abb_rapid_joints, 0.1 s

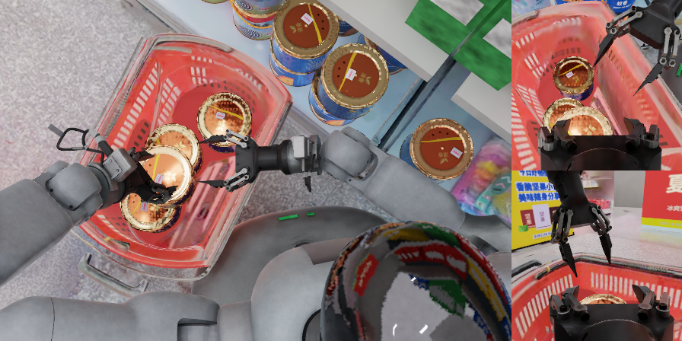R joints -49 66 -18 107 12 -20 -36, 311 203 191, 10 96 -28, 99 -10 0, 79. L joints 79 39 -3 -128 -75 3 14, 300 279 192, 22 -37 -90, -84 -54 1, 78. Camera 101 113 1327, 16 -2 -99, -11 -99 0
T_ROB_R: MoveAbsJ [-48.6,66.2,-17.5,106.9,12.5,-19.9,-36.4], vmax, fine, tool0;
T_ROB_R: g_MoveTo 79.0;
T_ROB_L: MoveAbsJ [79.2,38.8,-3.3,-127.9,-75.3,2.7,13.8], vmax, fine, tool0;
T_ROB_L: g_MoveTo 78.5;

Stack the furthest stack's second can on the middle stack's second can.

T_ROB_R: MoveAbsJ [-48.7,66.1,-17.5,106.9,12.6,-19.7,-36.5], vmax, fine, tool0;
T_ROB_R: g_MoveTo 80.3;
T_ROB_L: MoveAbsJ [79.3,38.7,-3.3,-127.9,-75.2,2.6,13.7], vmax, fine, tool0;
T_ROB_L: g_MoveTo 79.1;
